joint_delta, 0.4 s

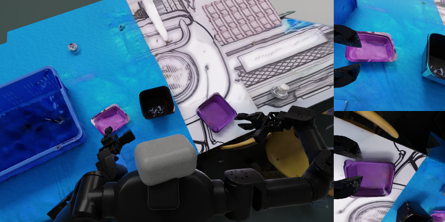R joints -37 -82 62 -77 23 -54 22, 357 -395 119, 22 52 -82, 64 56 53, 39. L joints 23 37 -31 -143 -69 77 -50, 315 275 109, 57 11 -81, -68 -48 -55, 38. Camera 41 -13 1323, 31 0 -95, -2 -100 -1

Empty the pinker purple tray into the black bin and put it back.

R500500500500500500500501 L510488505490448495450502
